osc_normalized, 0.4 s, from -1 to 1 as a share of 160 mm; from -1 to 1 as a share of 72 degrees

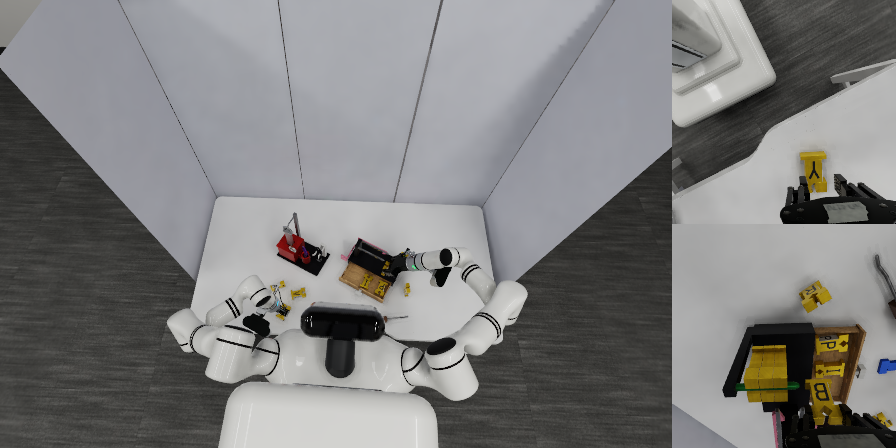R 404 -158 153, 23 49 -84, -90 43 1, 36. L 239 232 63, 13 -6 -99, 40 92 0, 36. Camera -151 -2 1458, 48 3 -88, 7 -100 0

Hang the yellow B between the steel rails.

[0.123, -0.074, -0.002, 0.000, 0.000, 0.000, 0.22, 0.001, -0.001, 0.000, 0.000, 0.000, 0.000, -0.22]
